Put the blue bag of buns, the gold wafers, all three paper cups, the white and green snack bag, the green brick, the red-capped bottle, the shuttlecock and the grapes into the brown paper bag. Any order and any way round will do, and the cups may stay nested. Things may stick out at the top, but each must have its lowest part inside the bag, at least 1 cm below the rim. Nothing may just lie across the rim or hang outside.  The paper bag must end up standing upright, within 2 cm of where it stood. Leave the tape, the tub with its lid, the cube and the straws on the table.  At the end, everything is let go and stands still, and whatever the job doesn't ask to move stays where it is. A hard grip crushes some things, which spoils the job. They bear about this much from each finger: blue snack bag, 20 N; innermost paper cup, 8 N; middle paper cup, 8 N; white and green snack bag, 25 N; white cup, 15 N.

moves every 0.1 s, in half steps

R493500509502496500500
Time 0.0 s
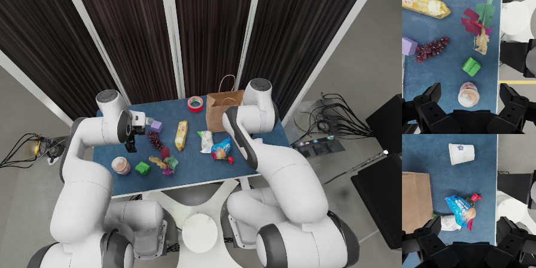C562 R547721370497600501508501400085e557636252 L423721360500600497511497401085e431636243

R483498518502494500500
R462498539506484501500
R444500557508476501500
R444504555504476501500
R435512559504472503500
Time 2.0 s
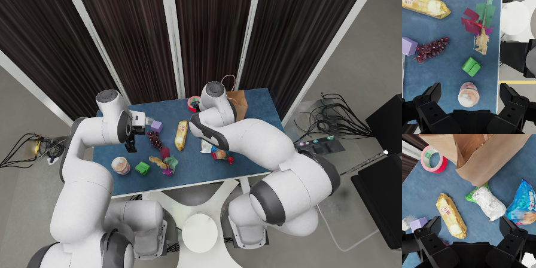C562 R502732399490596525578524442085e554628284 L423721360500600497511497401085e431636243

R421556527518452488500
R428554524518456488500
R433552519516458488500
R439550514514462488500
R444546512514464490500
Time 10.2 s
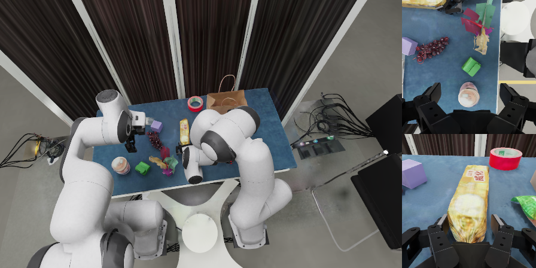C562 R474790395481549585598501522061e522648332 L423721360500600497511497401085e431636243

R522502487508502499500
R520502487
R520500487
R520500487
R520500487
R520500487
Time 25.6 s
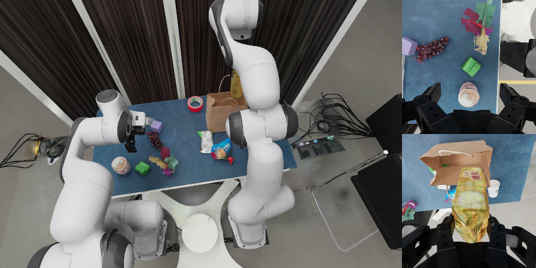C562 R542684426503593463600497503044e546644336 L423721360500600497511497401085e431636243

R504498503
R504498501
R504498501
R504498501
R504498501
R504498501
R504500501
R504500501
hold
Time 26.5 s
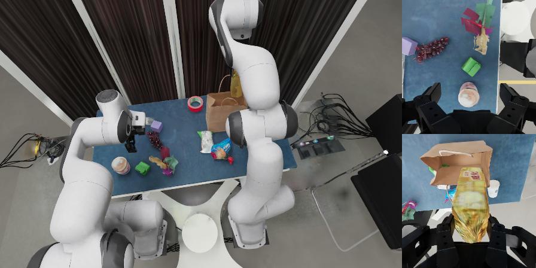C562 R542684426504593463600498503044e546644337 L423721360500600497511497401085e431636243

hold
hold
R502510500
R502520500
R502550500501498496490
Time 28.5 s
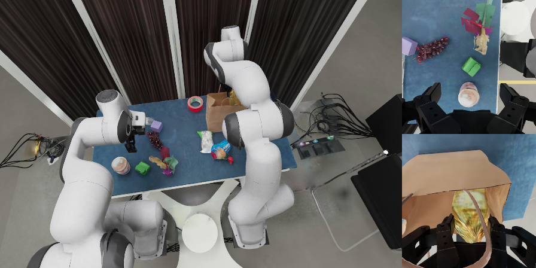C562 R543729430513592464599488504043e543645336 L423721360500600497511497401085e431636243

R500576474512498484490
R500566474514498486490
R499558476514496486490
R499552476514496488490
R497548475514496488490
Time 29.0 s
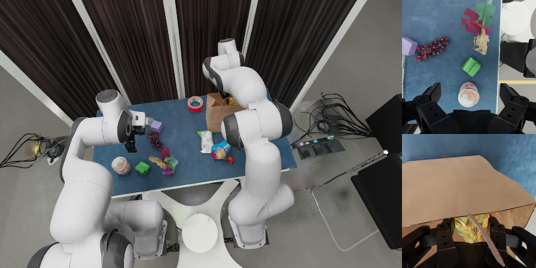C562 R544742429517593468598483504043e542645336 L423721360500600497511497401085e431636243

R497544477514496488490
R497538477514496488490
R497530477512498490490
R497524477512498490490
R497518479511496491490
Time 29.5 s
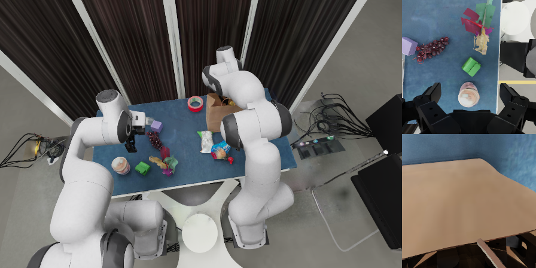C562 R544750429520594471598480504043e541645336 L423721360500600497511497401085e431636243

R497516481511496491490
R495514481509496491490
R495512481509498491490
R495512481509498491490
R495512481509496491490
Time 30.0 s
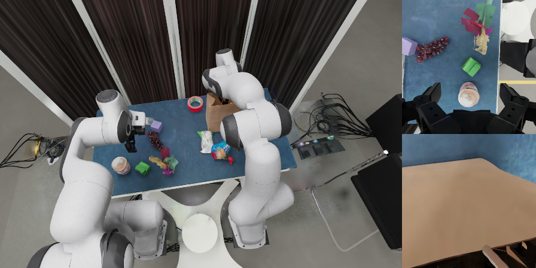C562 R544753429521594473598479504043e541645336 L423721360500600497511497401085e431636243

R495510481509496491490
R495506481507496493490
R494502483507498493490
R494500483507498493490
R494500483507498493490
R494500483507496493490
R494500483507496493490
R494498485507496493490
R494498485507496493490
R494498485507496493490
R494498485507496493490
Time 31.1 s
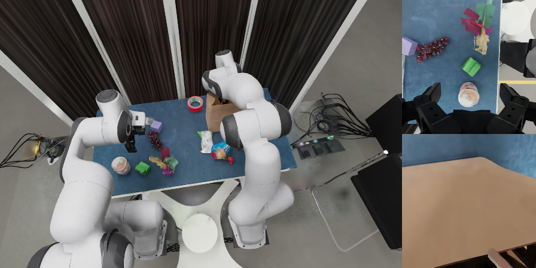C562 R544754429522594473598479504043e541644336 L423721360500600497511497401085e431636243

R494498485507496493490
R495500481507498495490
R497500479
R501502482
R506502487
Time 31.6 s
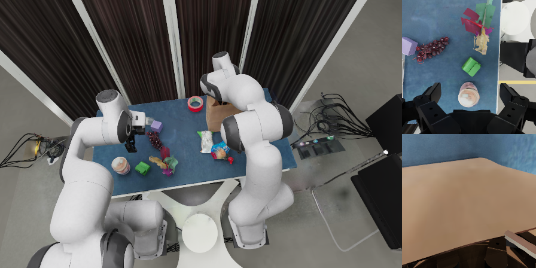C562 R542753427524594477597476505043e541643334 L423721360500600497511497401085e431636243

R507504491
R507506493
R505506493
R505506493
R505504495
R505502497
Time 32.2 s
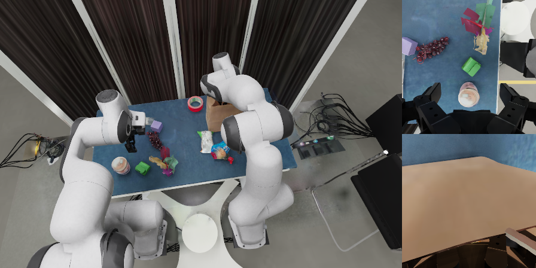C562 R543753427524594477597476505043e541642333 L423721360500600497511497401085e431636243

R505502497
R505502497
R505502497
R505502497
R505502497
R505502497
R503502496
R502500498
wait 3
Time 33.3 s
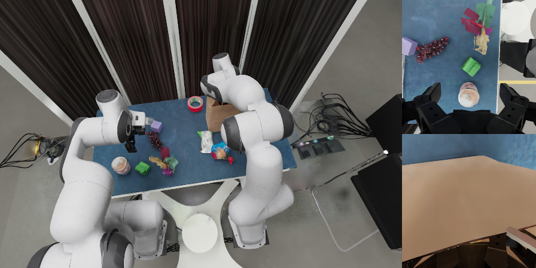C562 R543754426525594477597476505043e541642333 L423721360500600497511497401085e431636243

R502500500500500500517
R502500500500500500517
R502500500500500500517
R502500500500500500508
hold
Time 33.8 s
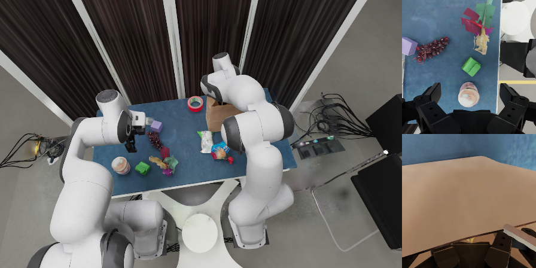C562 R543753427525594477597476505060e542642333 L423721360500600497511497401085e431636243

hold
R502504500
R502504500
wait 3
R497494504
R495484505
R491464509
R486444514
R479418519
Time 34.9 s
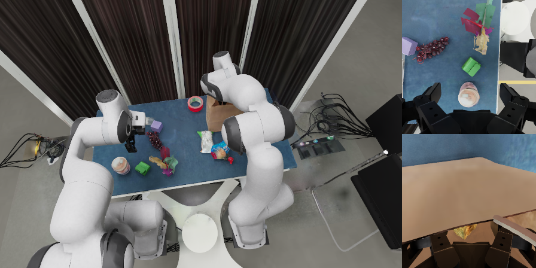C562 R543750427524594478597476504060e542641332 L423721360500600497511497401085e431636243

R475400521
R473388522
R471382522
R473388516
R478394511498498500500
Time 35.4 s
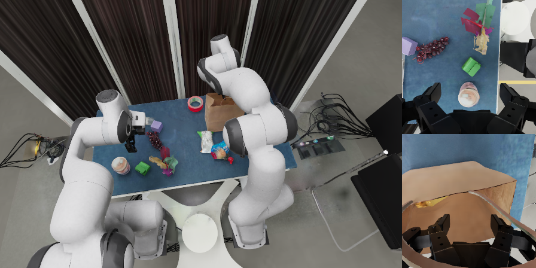C562 R540730431524595479597476503060e543639329 L423721360500600497511497401085e431636243

R482416497504498501500
R486436486508496501500
R488464472514496504500
R489486462516496504500
R489500464516496504500
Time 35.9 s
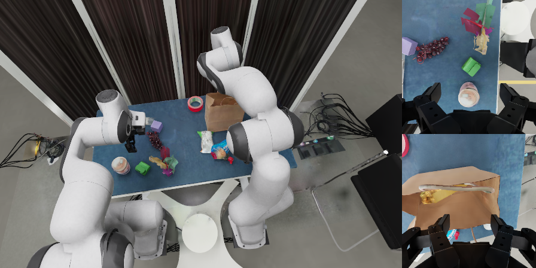C562 R539720430523596487597477502060e545636322 L423721360500600497511497401085e431636243

R489508462514496502500
R489508466514496502500
R488508470512498502500
R490506472512498504500
R490506472514498504500
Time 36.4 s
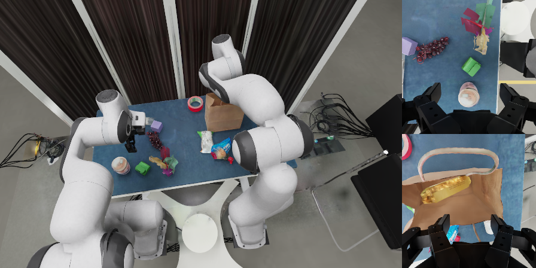C562 R539721426522597495598478502060e548632314 L423721360500600497511497401085e431636243

R491504479512498504500
R491502479508498503500
R490500484
R491498491
R490498497
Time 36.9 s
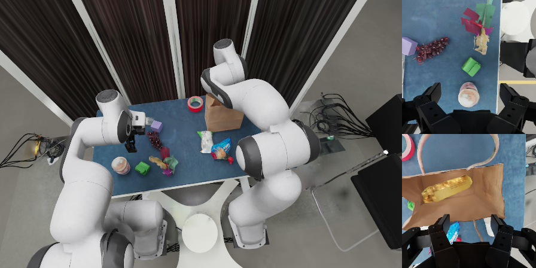C562 R539722423520598499598480501060e549631309 L423721360500600497511497401085e431636243

R490500499
R490500499
R490500499
R492498499
R492498499
R492498499
R494498499
R494498499
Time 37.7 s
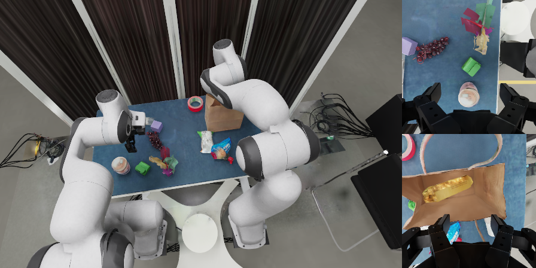C562 R538722423520598499598480502060e549631309 L423721360500600497511497401085e431636243

R496498499
hold
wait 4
R510502501
R518502503
R530500504
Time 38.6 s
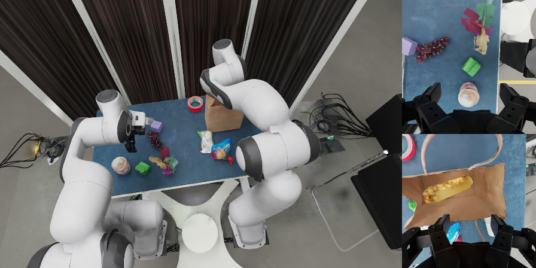C562 R538722423521598500598479501060e549631309 L423721360500600497511497401085e431636243

R536500505
R538500505
R532500504
R528500504
R526500504500494500500
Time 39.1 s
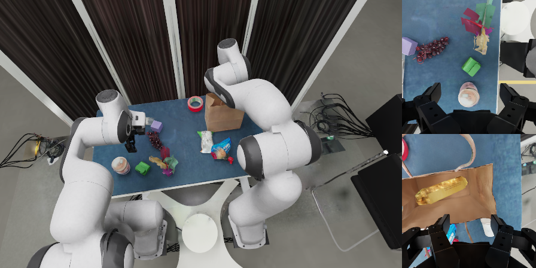C562 R543721424521598500598479499060e550631309 L423721360500600497511497401085e431636243

R524500503500494500500
R524502503500494502500
R522502503500494502500
R522500503498494502500
R516500502498494502500
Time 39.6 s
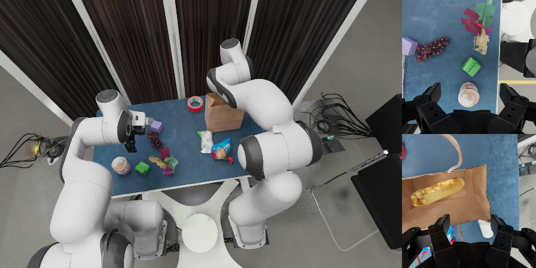C562 R546722424521598500598479499060e551631308 L423721360500600497511497401085e431636243

R512500502498494502500
R508500501498494502500
R508500501498494502500
R508500501498494502500
R506500501
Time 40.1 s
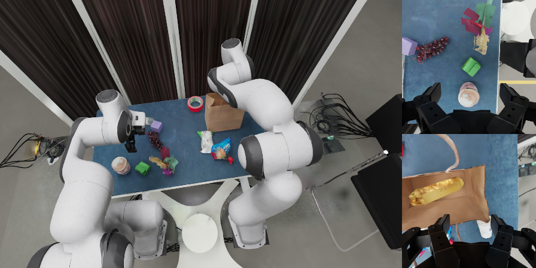C562 R547722424521598500598479501060e551631308 L423721360500600497511497401085e431636243

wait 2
R496500499
R494500499
R494500499
R494500499
R494500499
R494500499
R494500499
R498498498502504502500 L503504510
R503496494502506502500 L505508521500502500500
R512490486503516505500 L514520546502508502500
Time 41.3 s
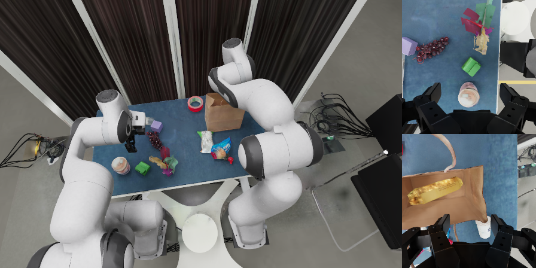C562 R548721424521598500598479501060e551630308 L423722360500600497511497401085e431635244

R521486479505524505500 L520534574501512504500
R521488477505526505500 L522534574501512504500
R524488471505528507500 L525544582499516506500
R525490467505532507500 L524550588499518506500
R527490465505536509500 L525554594501520506500
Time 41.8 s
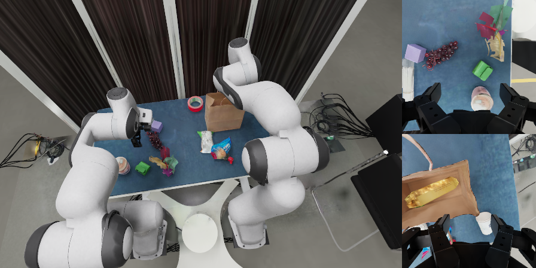C562 R553718421519598501597481488060e553629304 L427728370498600500504500400085e431632255

R522494471503530507500 L519544577499516506500
R523494469503530507500 L520552574501520508500
R523496467503532507500 L520558572501522510500
R525496463503534507500 L524566574502526512500
R521496469503528507500 L520554559501520510500
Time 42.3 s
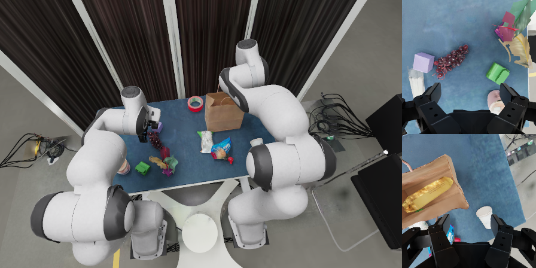C562 R558717417517599501595484472060e555629299 L431739380494600501493501400085e430629270

R523496467503530507500 L522564556501522510500
R525494465503534508500 L523570554503524510500
R528494461505538509500 L524580556503528510500
R532494456505542509500 L528590548503530510500
R535494452505544509500 L529598540503530510500
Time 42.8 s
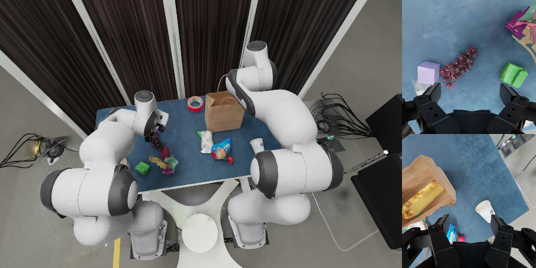C562 R563716411514599501588488454060e558628293 L435752387488599504480501402085e431628284

R528496458503538508500 L526584532501524510500
R533494454503542510500 L524582519501522508500
R535494450503546510500 L525578512503520508500
R542494445503552510500 L522570505503518508500
R543492441503554510500 L522564499503516507500
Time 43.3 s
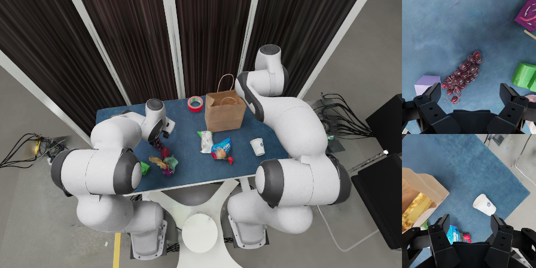C562 R571714404510599501574493433060e560628286 L438766388483598505466499406085e432630296

R543490439502556512500 L518550499503512505500
R541490439502556512500 L516536500504508503500
R541488439502554512500 L512522504
R538490443501552510500 L509512505
R524492457499540508500 L509508507
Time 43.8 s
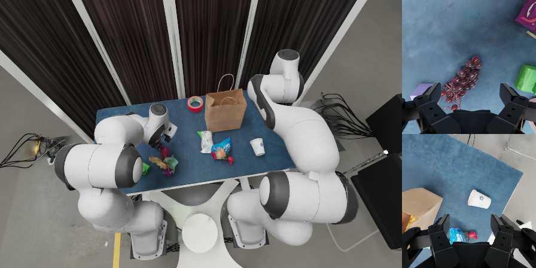C562 R580712395506600501551498414060e561629277 L439770387482598506462499407085e432631300

R519494462499536508500 L509506507
R517496466499532508500 L507506507
R514496470499530508500 L507506507
R514496472499528508500 L507506507
R512496473499524508500 L507506507
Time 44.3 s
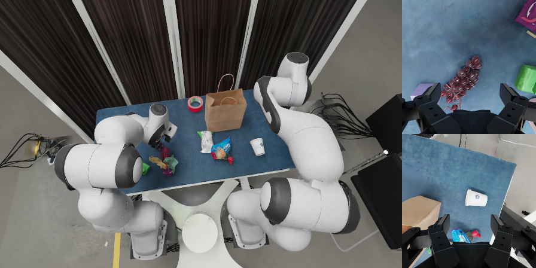C562 R584712391504600501537500407060e561630273 L439770387482598506462499407085e432631300

R512496475497524508500 L507506507
R507496479497520506500 L507508505
R507496479497520506500 L508508503
R507496479497520506500 L506506501
R505496480497516506500 L502504500
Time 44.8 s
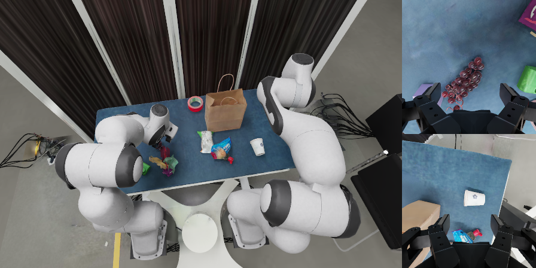C562 R586711388502600501530500404060e560630271 L440771388482598507462500408085e432631300

R503496482497514506500
R502498484499514506500
R500498486499512506500
R498500488497510506500
R497500490497508506500
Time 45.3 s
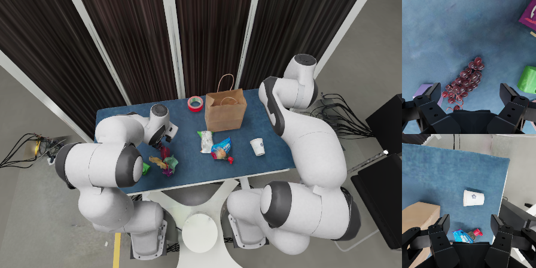C562 R587711387502600501527501404060e560630270 L440771388482598508462500408085e432631300

R497500492497508504500
R497498492497508504500
R497498492497508504500
R497498492497508504500
R497498492497508504500
R497498492497508504500
R497498493497506504500
R499498496
hold
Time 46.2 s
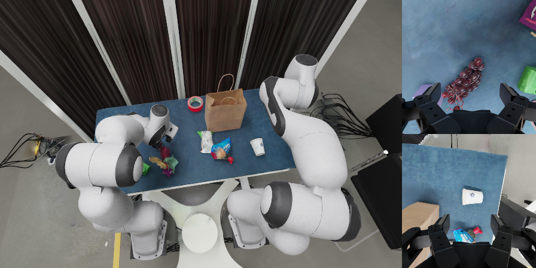C562 R587711386500600500524500403060e560630270 L440771388482598508462500408085e432631301

hold
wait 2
L496510501
L492520501
L482542501
L469564502
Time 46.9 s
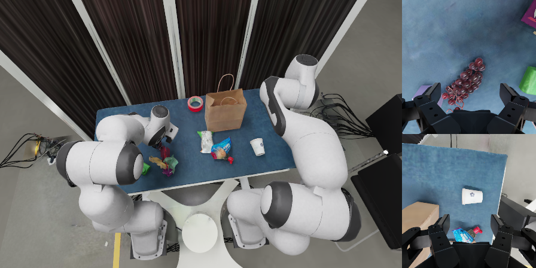C562 R587711386500600500524500403060e560630270 L439774388481598508461501408085e431632303

L462576501
L462582499498496498500
L470576500
L479566505
L484556510
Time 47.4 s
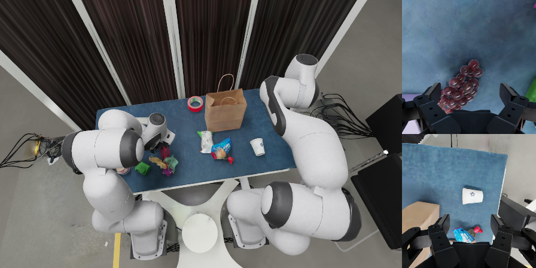C562 R587710386500600500524500403060e561630270 L434788387483598507462500407085e430636315

L488548516
L495538522501500504500
L503530525501502508500
L514518528504504513491
L522510531506504515491
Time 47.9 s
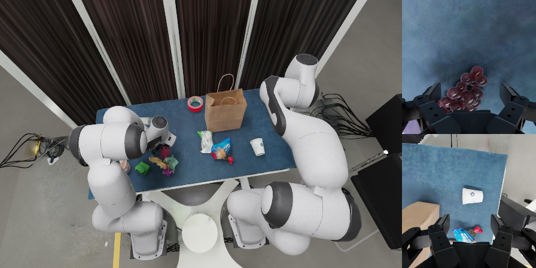C562 R587710386500600500524500403060e561630270 L435794388480598509461500408081e431640322

L524504532509504521491
L522500531510504528500
L516496533513506534500
L515496534515506536500
L513494536517506539500
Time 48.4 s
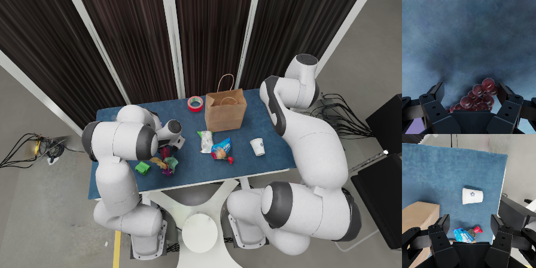C562 R587710386500600500524500403060e561630270 L441795391466592517457501410076e439642323

L511496538517506539500
L507496537519506539500
L505496539519504539500
L501496536521504539500
L497496534520504541500
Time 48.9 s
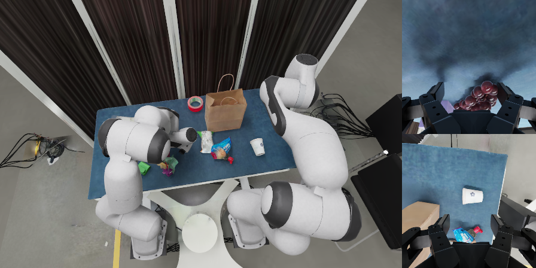C562 R587710386500600500524500403060e561630270 L444794395447580529454501411076e448645325

L486494528520502541500
L477494521521500539500
L479494519516498529500
L475494517514498528500
L473490518516498529500
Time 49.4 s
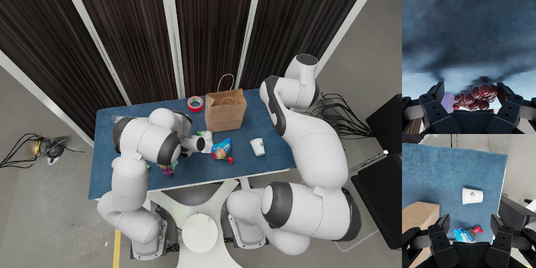C562 R587710386500600500524500403060e561630270 L441795395433565536453501412076e456649326

L477488517513498524500
L482490516513500524500
L482490514513500524500
L482488514513500524500
L484490514511500522500
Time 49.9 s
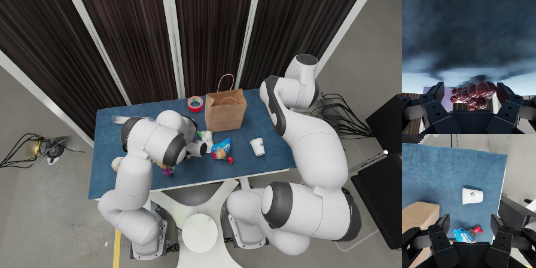C562 R587710386500600500524500403060e561630270 L439795396426554540452501412076e460653328

L486490514510500518500
L488488514508498513500
L490488515507498511500
L490488515505498509500
L492488513505498509500
